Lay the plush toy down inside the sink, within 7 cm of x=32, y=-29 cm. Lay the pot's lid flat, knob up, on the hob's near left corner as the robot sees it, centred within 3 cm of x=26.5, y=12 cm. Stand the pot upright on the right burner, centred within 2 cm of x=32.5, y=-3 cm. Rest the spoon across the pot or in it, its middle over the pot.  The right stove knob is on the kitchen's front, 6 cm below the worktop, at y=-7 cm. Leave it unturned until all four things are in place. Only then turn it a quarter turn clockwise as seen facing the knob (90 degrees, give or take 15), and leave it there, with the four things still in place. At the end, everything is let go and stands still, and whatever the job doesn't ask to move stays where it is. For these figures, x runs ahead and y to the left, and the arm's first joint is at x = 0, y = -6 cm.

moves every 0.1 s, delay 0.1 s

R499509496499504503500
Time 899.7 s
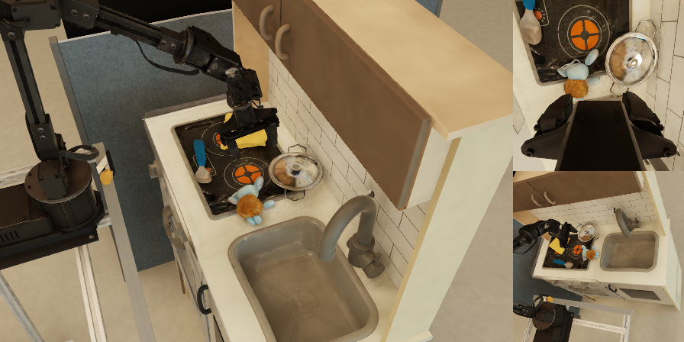C545 R500644407520598508406522473056

R496521490499509507500
R495530487498511509500
R495533485498511510500
R495529485498510509500
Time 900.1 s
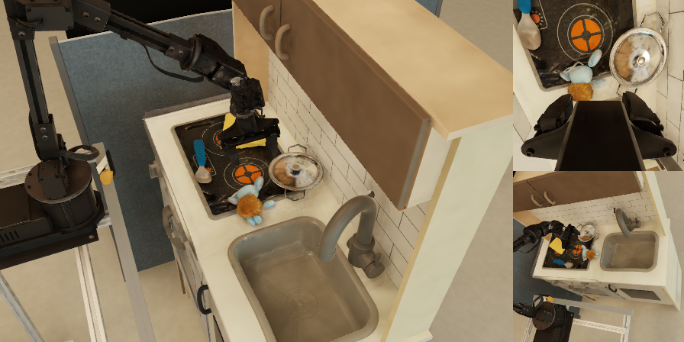C545 R500650406516599506403516482056

R496519488498507506500
R497515490498506505500
R497516491499506505500
R497516491499506505500
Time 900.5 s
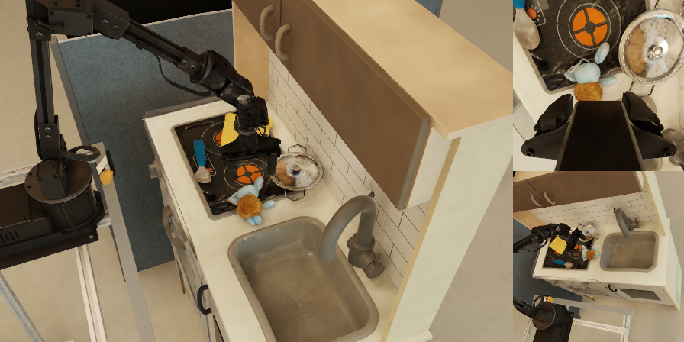C545 R499656404509600503401509490056

R496514491499506505500
R497512491499505504500
R496512492499504504500
R496512492499504504500
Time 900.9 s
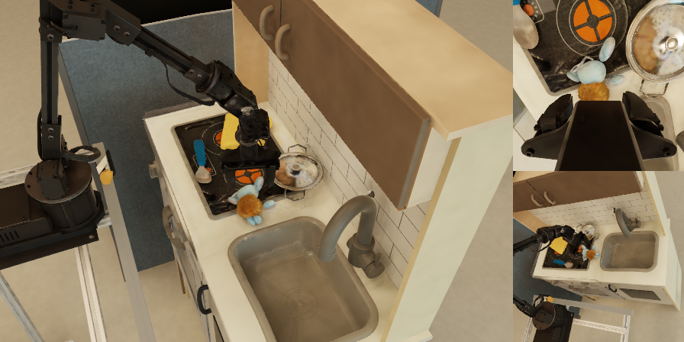C545 R499660402505600502400505496056

R497511492499505504500
R497509493499504503500
R498506494499502502500
R498504495
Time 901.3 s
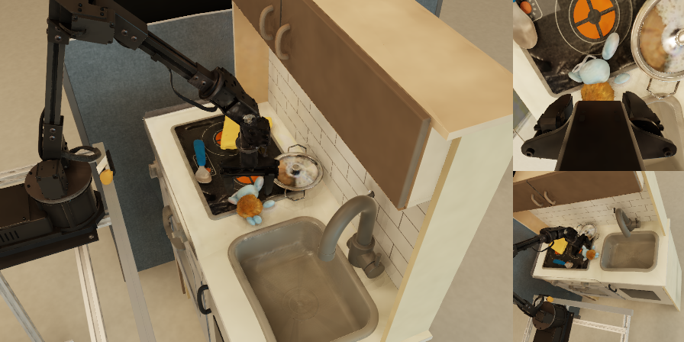C545 R498663401501600501400501499056

R498504495
R499504495
R499503495
R499502496
R498502498
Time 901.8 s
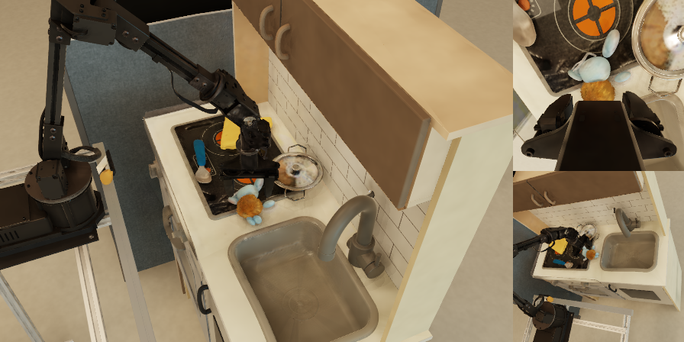C545 R498664400501600501400501500056

R499501499
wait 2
R499508500
R500514500
R499515500
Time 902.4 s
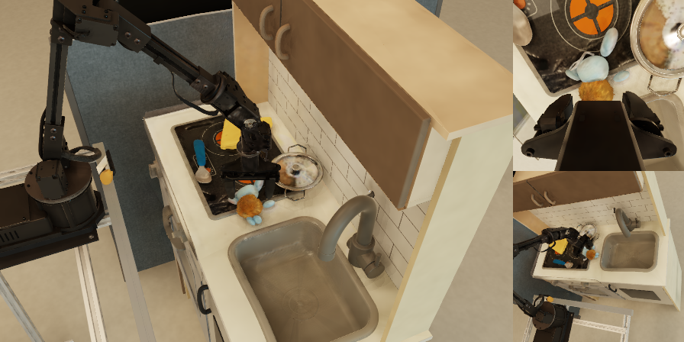C545 R498665400502600501400502500056

R498513500
R499510501
R499509501
R498508500
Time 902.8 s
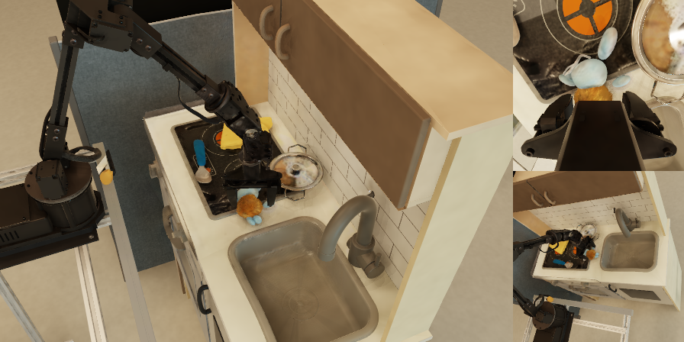C545 R499670400503600500400503501056

R498508501
R498508501
R498506501
R498503501
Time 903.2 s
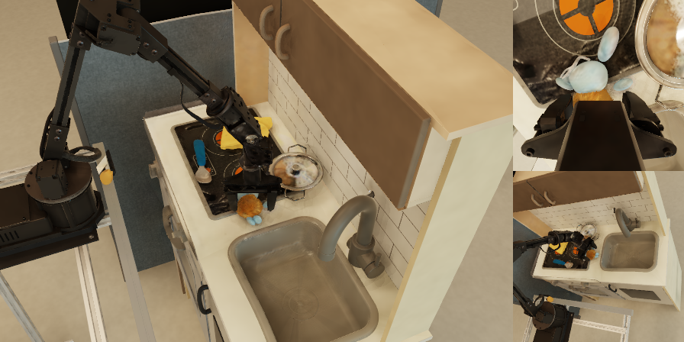C545 R499672399502600500400502501056

R499501501
hold
hold
R499500501501500500460
R498501501500500500460
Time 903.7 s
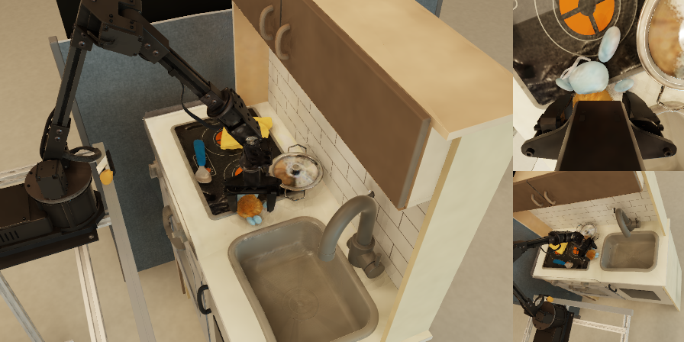C545 R499673399502600500400502500050

R499501500500501500460
R499500500500500501469
R500500500500500500469
R500500501500500500469
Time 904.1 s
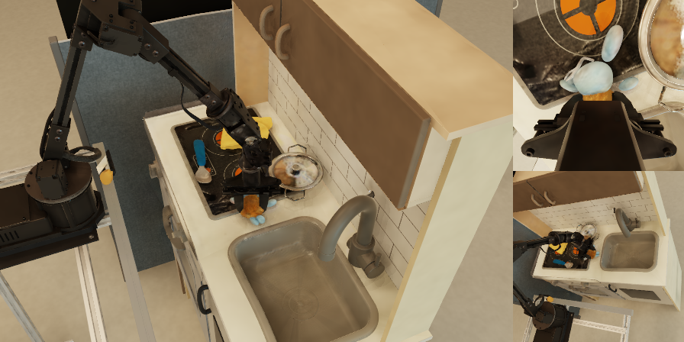C545 R499673399502600500400502500032

R500490500
R500481500
R506475487500502500490
R515471473500503499490
R517482464500505499490
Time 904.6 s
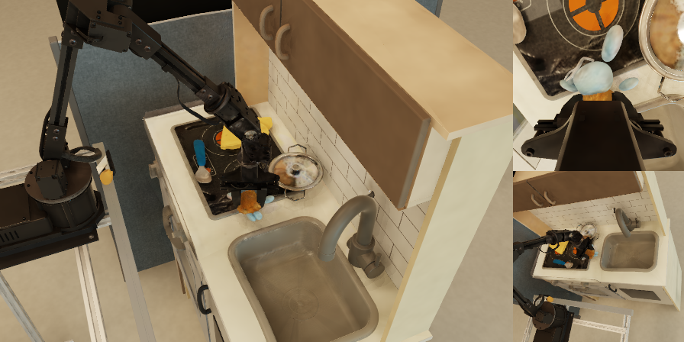C545 R498668397499600500400499502032

R521490462500506497490
R517496462500505499490
R517499462500505500490
R516502462500506501490
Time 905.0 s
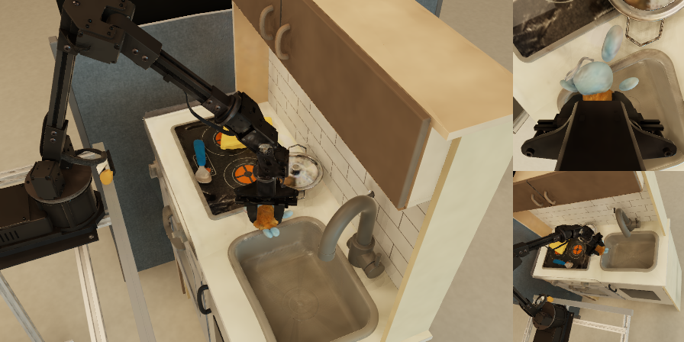C545 R506664384502600501400502507032

R516502462500506500490
R512514468499504500490
R509525474499503500490
R506529481
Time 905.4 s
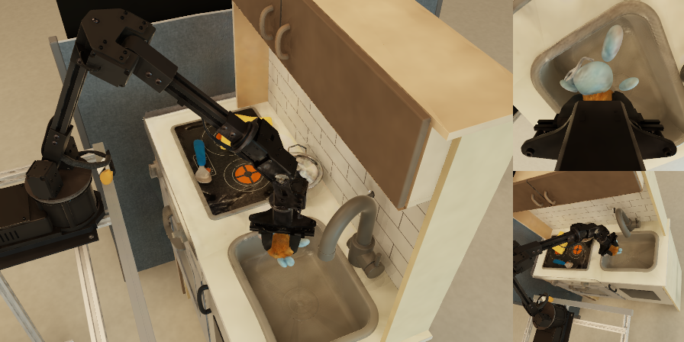C545 R511667371501600501401501514032

R505530489
R503529494
R501527498
R501521499
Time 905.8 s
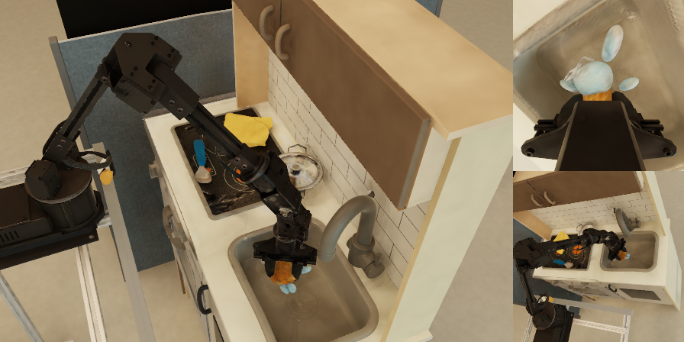C545 R512679368500600500401500514032

R502513499
R502511499
R503510499
R502509499
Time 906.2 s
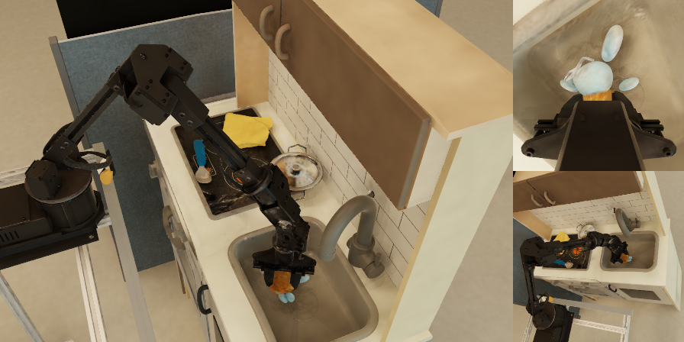C545 R512685368500600500401500514032

R503507499
R503507499
R504507499
R503506499
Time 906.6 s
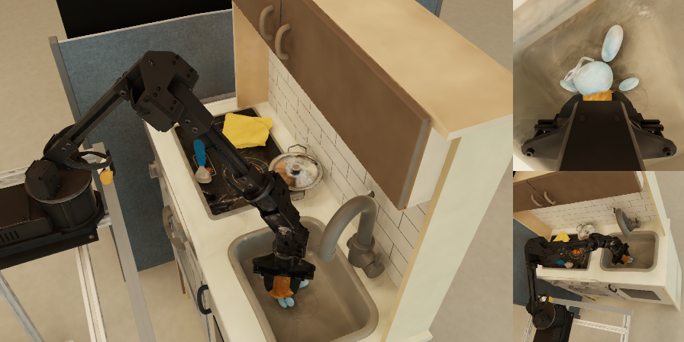C545 R512689368500600500401500513032

R503504499
R503501499
R503500499
R503500500
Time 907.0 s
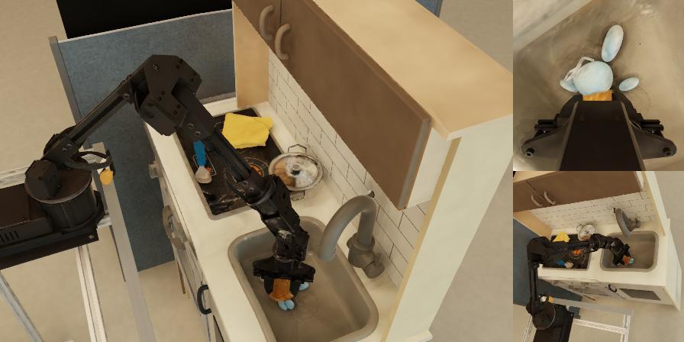C545 R512690368500600500401500513032

R503499499
R503499499
R502499500
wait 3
R501500500500501500525
R501500500500501500525
R500500499500500500521
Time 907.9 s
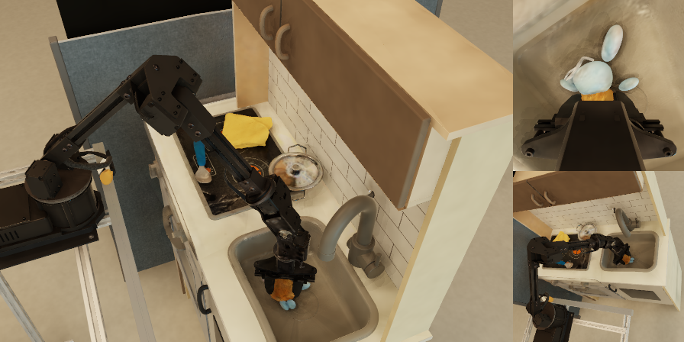C545 R513690367501600500401501513044

hold
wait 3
R499491500
R499482500
R500467500
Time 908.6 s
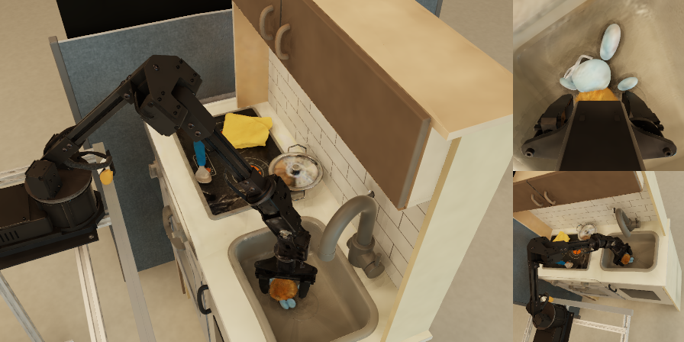C545 R513689367501600499401501513056

R502454499
R501447502
R501444504500501499500
R502457516499502500500
